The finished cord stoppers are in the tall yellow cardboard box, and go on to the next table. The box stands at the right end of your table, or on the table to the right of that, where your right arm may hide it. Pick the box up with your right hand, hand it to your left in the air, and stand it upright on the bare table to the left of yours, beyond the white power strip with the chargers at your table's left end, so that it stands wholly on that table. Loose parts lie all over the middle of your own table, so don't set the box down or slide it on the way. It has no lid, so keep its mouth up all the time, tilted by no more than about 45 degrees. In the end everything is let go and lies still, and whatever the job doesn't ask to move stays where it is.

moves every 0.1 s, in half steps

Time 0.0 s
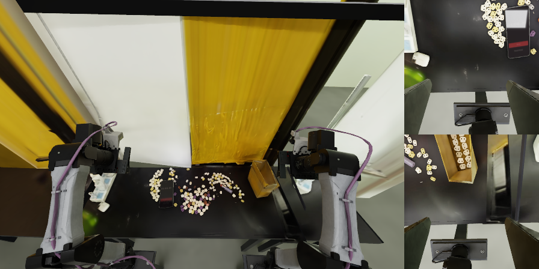C545 R593636329503586550600500494087 L416636335502586551600501494087

R498508502500516502460
R496518504502532502460
R496524504502544504466
R496520498504552504487
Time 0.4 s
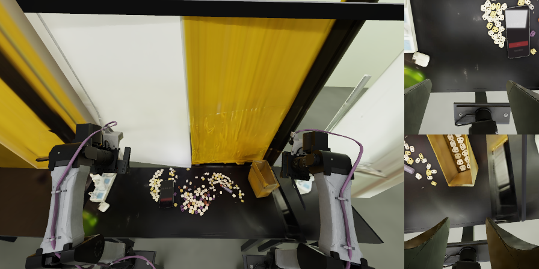C545 R592640330508587549598501482039 L416636335502586551600501494087

R498514498506556503493
R498514500508558503500
R498514502508560503500
R500516500506560503500
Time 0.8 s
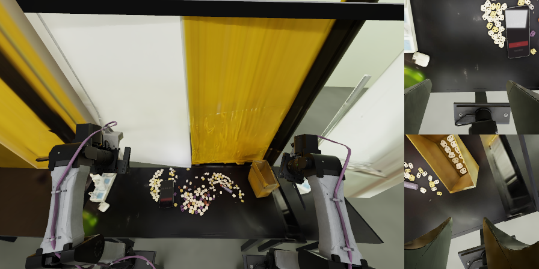C545 R591644330519587546590503457035 L416636335502586551600501494087

R500514502508560501500
R502514504510560501500
R502514504510562501500
R504514504510562501500
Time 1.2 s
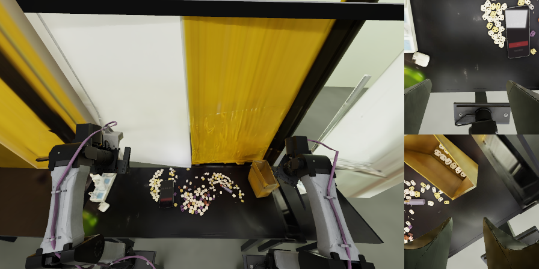C545 R591647331529586541575505434035 L416636335502586551600501494087

R503516506508562501500
R502520504506560501500
R503526506504560502500
R503528506504560500500
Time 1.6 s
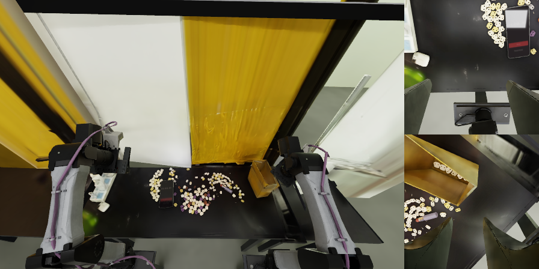C545 R590650331538586533554509416035 L416636335502586551600501494087

R503528506504560500500
R503528506506560499500
R503526508506560499500
R503526506506560499500
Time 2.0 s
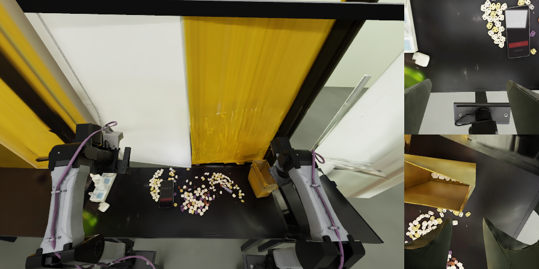C545 R589654331543587524532510406035 L416636335502586551600501494087

R501524510508556497500
R501518512510550497500
R503512510510544497500
R503510510508540497500
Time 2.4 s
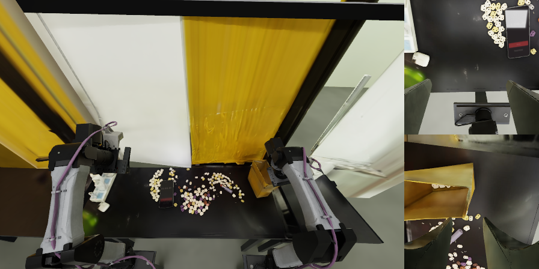C545 R589658332547588513507511401035 L416636335502586551600501494087

R501510510506538495500
R499510512508538495500
R501502514510528495500
R503492514510518495500
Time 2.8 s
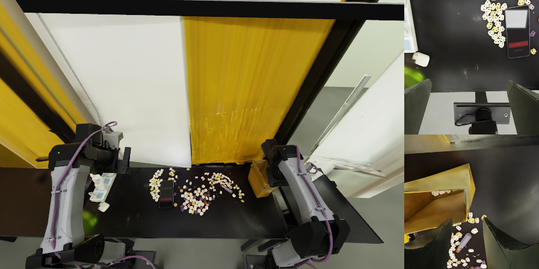C545 R588662332547588504490510401035 L416636335502586551600501494087

R505488510508508495500
R505488510505504493500
R505490510505502493500
R505490510505502493500
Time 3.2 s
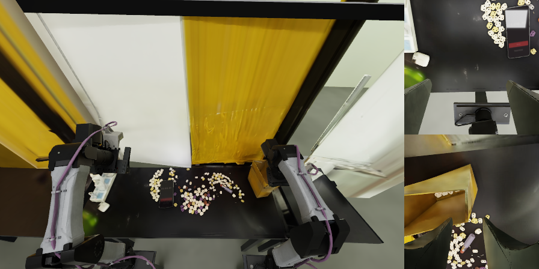C545 R589661332548588504486512402035 L416636335502586551600501494087

R503492508
R501494506
hold
hold
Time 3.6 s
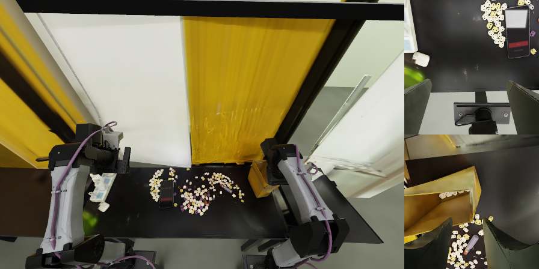C545 R589660333550586506486514402035 L416636335502586551600501494087

hold
hold
R500522498492500501500
R500540500488500501500
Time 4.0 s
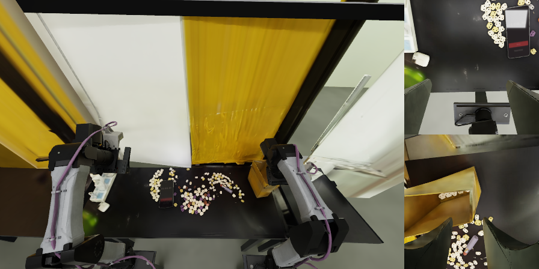C545 R589661333550586505486514402035 L416636335502586551600501494087

R500550498484502501500
R499544494486502501500
R501540494490502503500
R504538496
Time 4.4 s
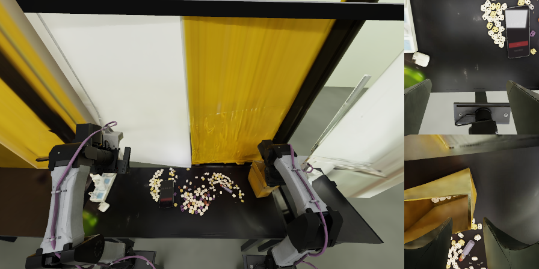C545 R589666334551586500486508401035 L416636335502586551600501494087

R503540494
R503538492494500503500
R505534489494500503500
R505532489
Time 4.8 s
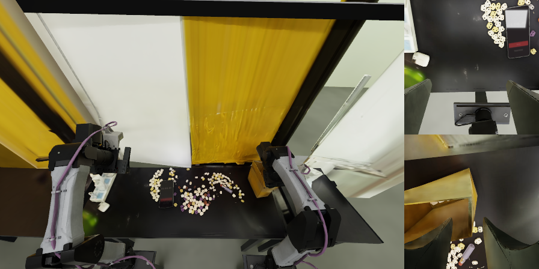C545 R589670334551586500486508401035 L416636335502586551600501494087

R505530489
R505528489
R505520489
R505516487
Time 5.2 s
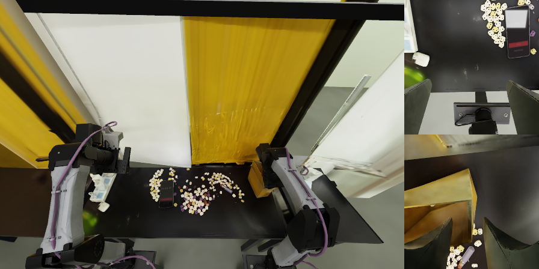C545 R589672334551586499486507401035 L416636335502586551600501494087

R505512489
R505512489
R505512489
R505512489
R505508489
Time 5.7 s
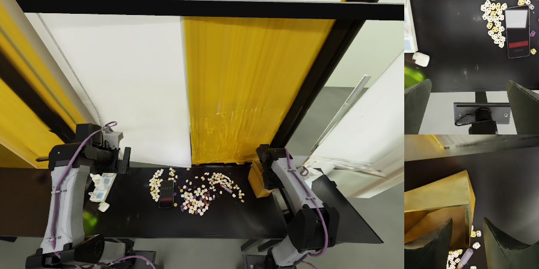C545 R590674334551586498486506401035 L416636335502586551600501494087

R501502494
R500498496
R498496498
hold
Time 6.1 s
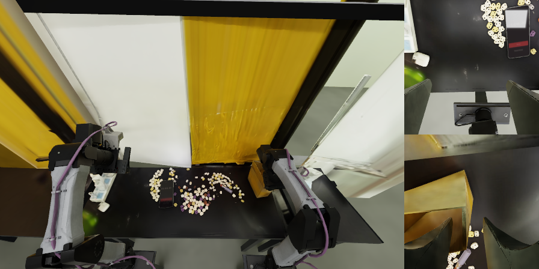C545 R590674333550587498486505401035 L416636335502586551600501494087

hold
hold
hold
hold
R500500500500500500464
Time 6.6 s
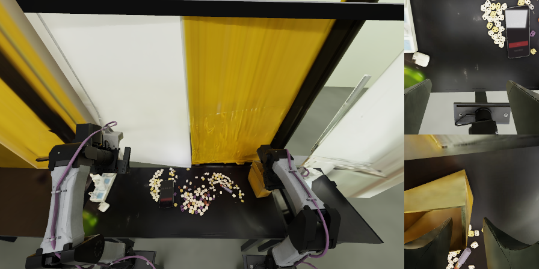C545 R589674333549587498486506401025 L416636335502586551600501494087

R500500500500500500465
R500500500500500500485
R500500500498500500494
R500500500498500500494
R500500500500500500494
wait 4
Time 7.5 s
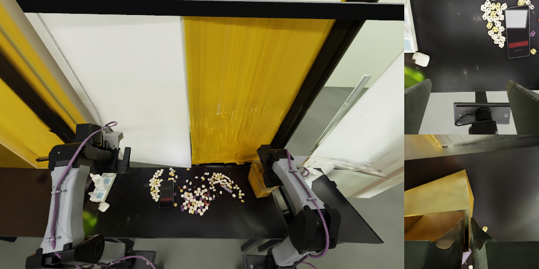C545 R589674333549587498486506401007 L416636335502586551600501494087

R500470502506500499494 L520502498504506498460
R500442502512500501494 L540502494506512497460
R485420507518488500494 L553500491510518495466
R471406517526476500494 L559492486515518493486
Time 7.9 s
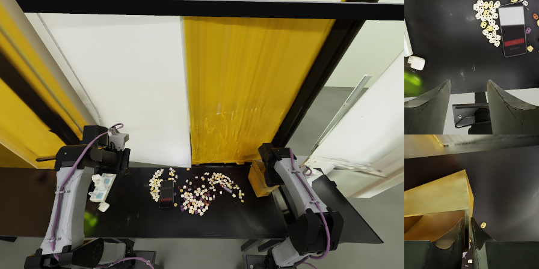C545 R589670332549587499487506401007 L420638335505586550599500489042

R455422516520464498494 L561490484515518493493
R441444514512452497494 L565492484515520491500
R439464512506448495494 L565494488513520491500
R441472512504446496494 L563496486513518489500
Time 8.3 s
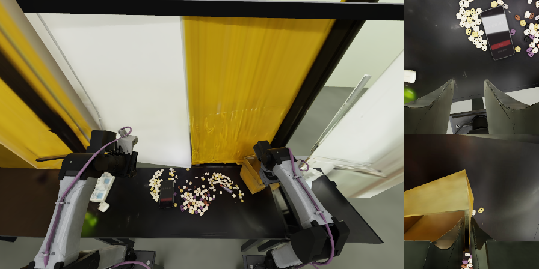C545 R580662334547587515511512401007 L430638334514582556597499476035

R443472513506444495494 L563496486513518489500
R443476509506444495494 L563496484513518489500
R442480507504442496494 L563494484513520489500
R444486503502442496494 L563494484511520489500
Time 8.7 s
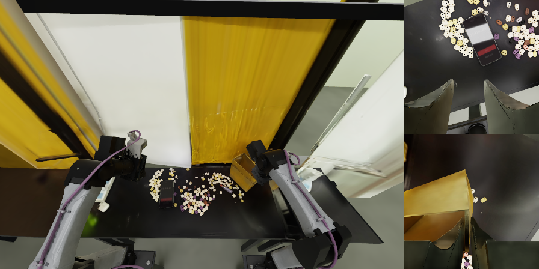C545 R571659336541586531538514409007 L440639332524578558594498465035

R444490501497442494494 L563496484511520489500
R444490499497442494494 L563496484511520489500
R444490499498442496494 L561496484511520491500
R444490499500442496494 L561496484511520491500
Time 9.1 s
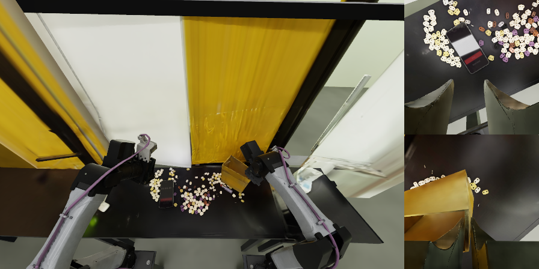C545 R563659337533586540563512423007 L451639331533573559588497453035

R444490499500442496494 L559496485511520491500
R442490497500442496494 L557496483511518489500
R442490497498442496494 L557496483511518489500
R440490498498440496494 L557496483511518491500
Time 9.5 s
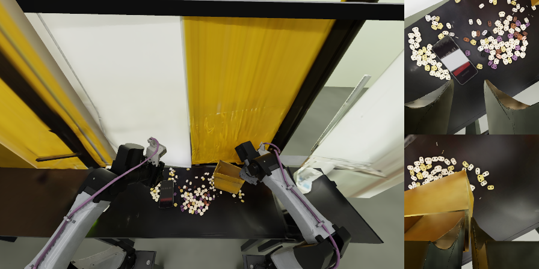C545 R555658337522586546582509443007 L461640330543569559582497443035

R438490500500440498494 L557496483511520491500
R436488504500440498494 L555496485511518491500
R436488502500440498494 L553496485511518491500
R432488504500440500494 L555496483511518491500
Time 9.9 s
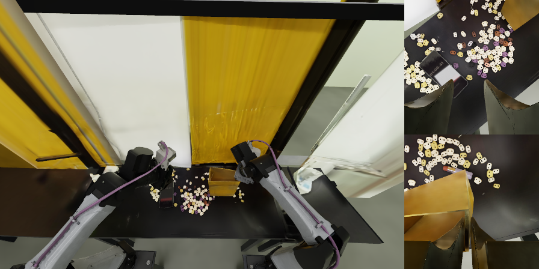C545 R548658337510586550595507468007 L471641328552563557575498433035

R427486509500440500494 L553496483511518493500
R425484511500438500494 L553496483511518493500
R421482511502438502494 L551496485511518493500
R419482512502438502494 L553498487511518493500
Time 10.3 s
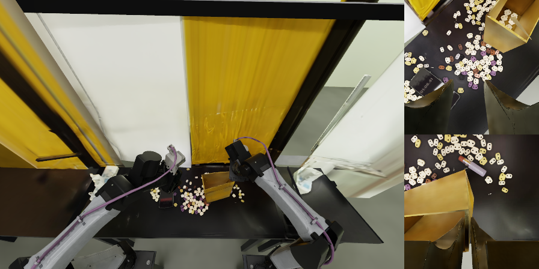C545 R539658338498587549600505496007 L481641326561558554567499425035

R421482509502442502494 L549498487509518493500
R425484509502446504494 L543502488508516495500
R434484508502454504494 L537504493506514497500
R440482508503462506494 L531506493506514499500
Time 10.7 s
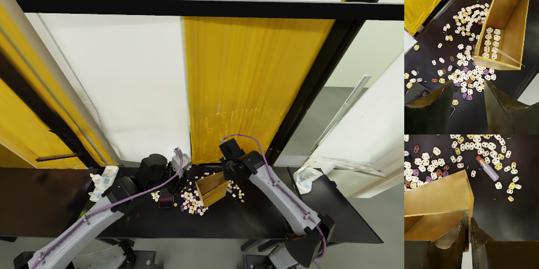C545 R532657338487588546598504520007 L487641325567554551561500421035

R446482507503468506494 L526504496506512499500
R450486505501472506494 L522504494506510499500
R452486502500476504494 L522502494506510499500
R454488500500476504494 L522504494504510500500
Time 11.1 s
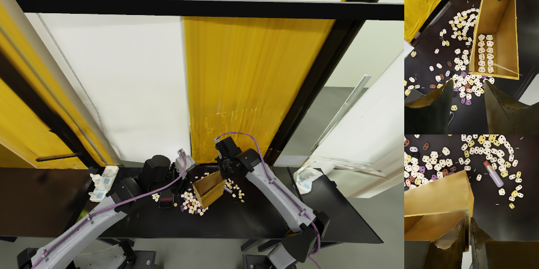C545 R528656339483588545595503531007 L491641325569552550558501419035

R456488500500478504494 L522502494504510500500
R460488500501480506494 L518502494504508500500
R466490499501484506494 L514502495504508500500
R472490499501488506494 L508502497502506500500
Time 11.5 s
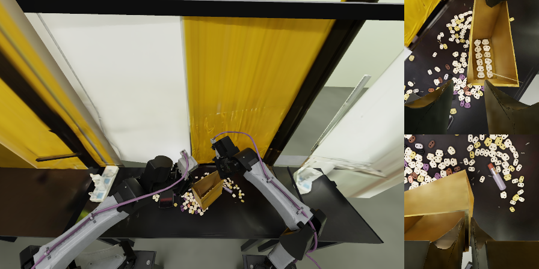C545 R525656340480588544593503537007 L493641324570552549556502417035

R474490498501492506494 L506502497
R474490498501494506494 L506500497
R474490500501494506494 L506500497
R478492500501496506494 L504500498
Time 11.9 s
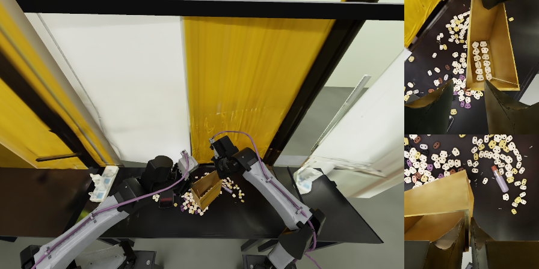C545 R523655339478587543592504539007 L493641324571552548555502417035

R488496499 L504500498
R494498501
R496498500
hold
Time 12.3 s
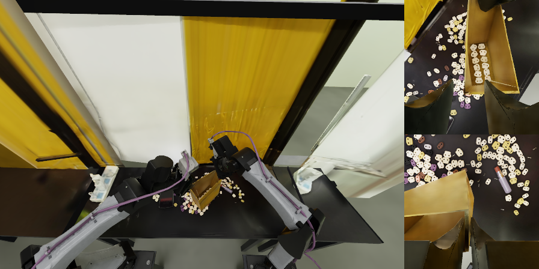C545 R522655339477587543591505540007 L493641324571552548554503416035

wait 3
L520510516
L539520533502500498500
L532522525
L528526521
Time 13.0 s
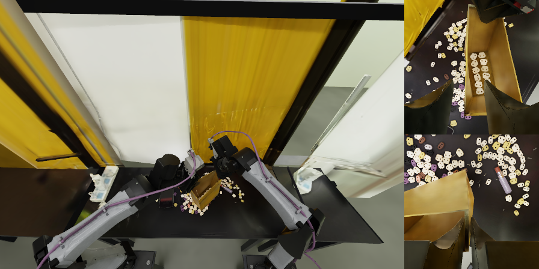C545 R522655339476587543591505540007 L499644328572550547554503416035

L526520524
L529520527500500498500
L518516518
L509516511
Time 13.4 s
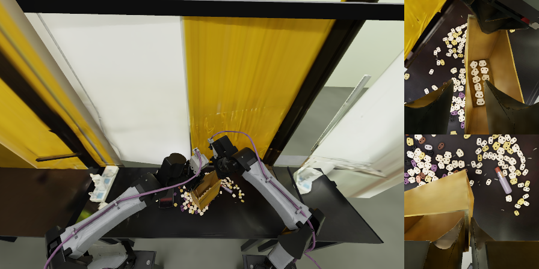C545 R522655339476587543592505540007 L503647332573550547553503415035

L507518507
L507522507
L505524508
L505520506
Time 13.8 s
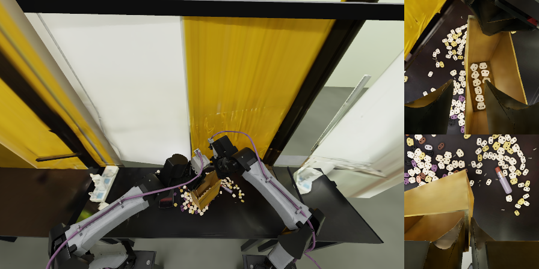C545 R522655339476587543592505540007 L505650333573549547553503415035

L505518506
L505518506
L505518506
L502512504
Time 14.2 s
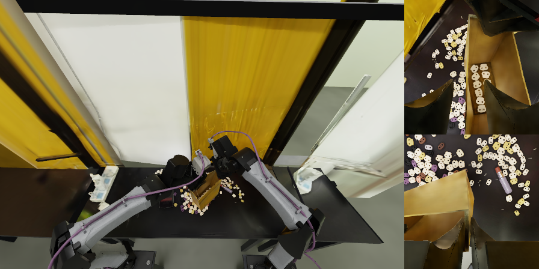C545 R522655339476587543592505540007 L506652334573549547553503415035

L500508502
hold
hold
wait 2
L500502500498498500465
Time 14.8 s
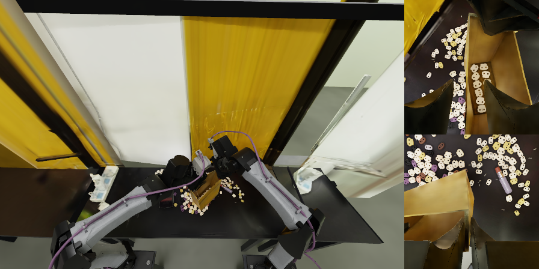C545 R522655339476587543592505540007 L506653334573550547553503415025

L500500500498498500465
L500500500500498500485
hold
hold
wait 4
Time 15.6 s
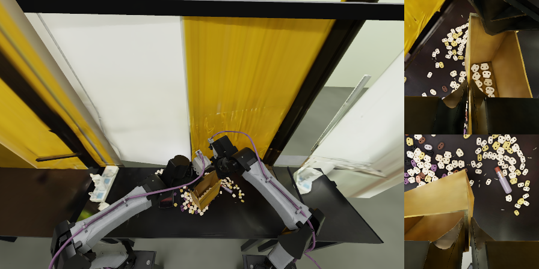C545 R522655339477587543592505540007 L506653334573550548553503416003

hold
R500500500500500500529
R500500500500500500529
R500500500498500498521
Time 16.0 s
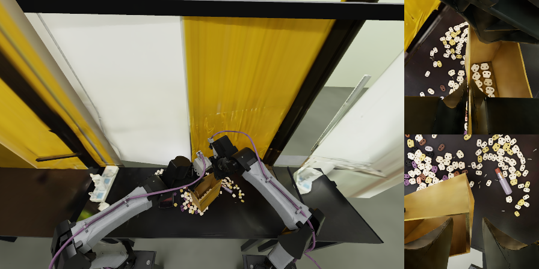C545 R522655340476587544592505540034 L506654333572550547553502415004

L497494506
L497492506
R504510496 L496492504
R510484495 L498492502
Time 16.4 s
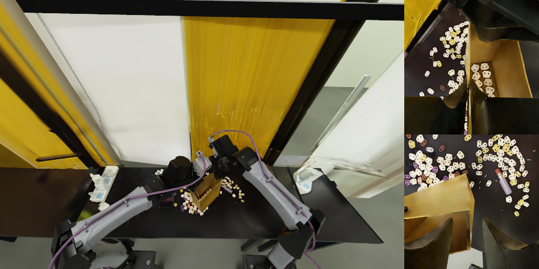C545 R522654339477587543592505540035 L506654333572551547553502415004

R516456495 L500494502
R524430504 L500494502
R535422511 L500494502
R527450514 L500494500
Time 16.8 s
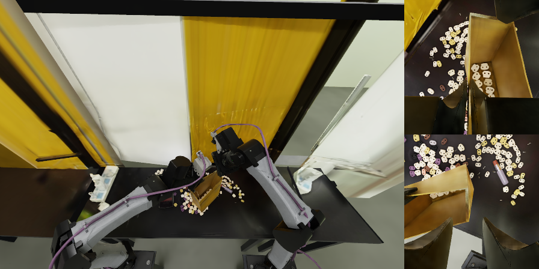C545 R525642338476587542592506539035 L506654333572551547553502415004

R517482514 L500494500
R511504509 L500494500
R511508507 L500494500
R511506505 L500494500
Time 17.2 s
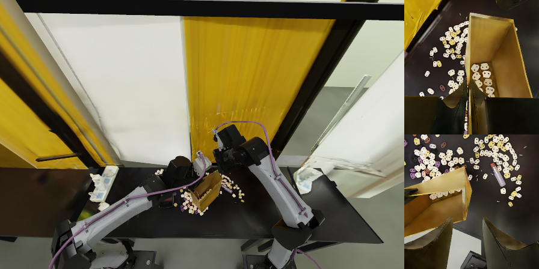C545 R525641338476587543592506540035 L506654333572551547553502415004

R513504505 L500494500
R509502505 L500494500
R506502503 L500494500
L500494500
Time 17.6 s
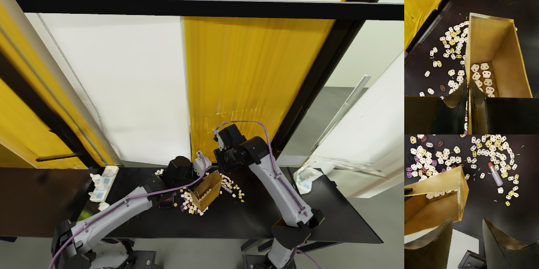C545 R527642339477587543591505540035 L506654333572551547553502415004

L500494500
L500494500
L500494500
L500494500
L470492497500492498497
L441490495500482498497
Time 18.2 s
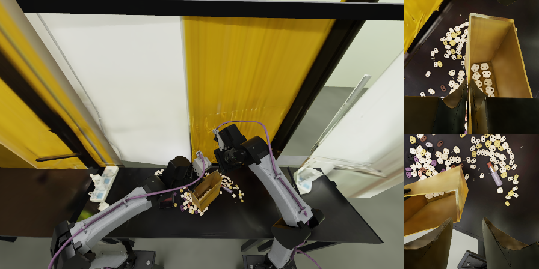C545 R527642339477587543591505540035 L505652333573549548554503416004

L417492494500474500497
L405506493496468502497
L401520497492464505497
L401524499492462505497
